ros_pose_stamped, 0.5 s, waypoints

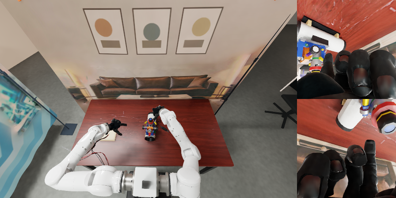R 504 -52 313, -31 38 -87, -94 4 35, 47, tips -62 -126 167, -33 -179 166, -30 -151 102, -14 -149 95, -2 -130 70. L 412 254 246, -14 -40 -91, 94 -34 1, 73, tips -57 112 204, -35 196 198, -1 133 118, 2 131 100, 14 126 83. Camera -71 -30 1282, 63 4 -77, 4 -100 -2
right_pose: {position: {x: 0.5044, y: -0.0520, z: 0.3129}, orientation: {x: -0.645, y: 0.721, z: 0.251, w: 0.012}}
right_gripper: {position: 0.0467}
right_thumb: {thumb_x: -0.0616, thumb_y: -0.1256, thumb_z: 0.1674}
right_index: {index_x: -0.0332, index_y: -0.1785, index_z: 0.1665}
right_middle: {middle_x: -0.0302, middle_y: -0.1507, middle_z: 0.1018}
right_ring: {ring_x: -0.0138, ring_y: -0.1491, ring_z: 0.0951}
right_little: {little_x: -0.0025, little_y: -0.1301, little_z: 0.0698}
left_pose: {position: {x: 0.4116, y: 0.2539, z: 0.2463}, orientation: {x: 0.801, y: 0.558, z: -0.175, w: 0.127}}
left_gripper: {position: 0.0731}
left_thumb: {thumb_x: -0.0572, thumb_y: 0.1125, thumb_z: 0.2039}
left_index: {index_x: -0.0345, index_y: 0.1962, index_z: 0.1984}
left_middle: {middle_x: -0.0009, middle_y: 0.1331, middle_z: 0.1178}
left_ring: {ring_x: 0.0023, ring_y: 0.1313, ring_z: 0.0997}
left_little: {little_x: 0.0142, little_y: 0.1259, little_z: 0.0832}

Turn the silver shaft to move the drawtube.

right_pose: {position: {x: 0.4973, y: -0.0977, z: 0.2686}, orientation: {x: -0.456, y: 0.762, z: 0.458, w: -0.033}}
right_gripper: {position: 0.0490}
right_thumb: {thumb_x: -0.0611, thumb_y: -0.1261, thumb_z: 0.1675}
right_index: {index_x: -0.0327, index_y: -0.1778, index_z: 0.1662}
right_little: {little_x: -0.0026, little_y: -0.1301, little_z: 0.0695}
left_pose: {position: {x: 0.4116, y: 0.2538, z: 0.2462}, orientation: {x: 0.801, y: 0.558, z: -0.175, w: 0.127}}
left_gripper: {position: 0.0751}
left_thumb: {thumb_x: -0.0571, thumb_y: 0.1125, thumb_z: 0.2039}
left_index: {index_x: -0.0339, index_y: 0.1955, index_z: 0.1984}
left_ring: {ring_x: 0.0022, ring_y: 0.1314, ring_z: 0.0996}
left_little: {little_x: 0.0143, little_y: 0.1258, little_z: 0.0834}
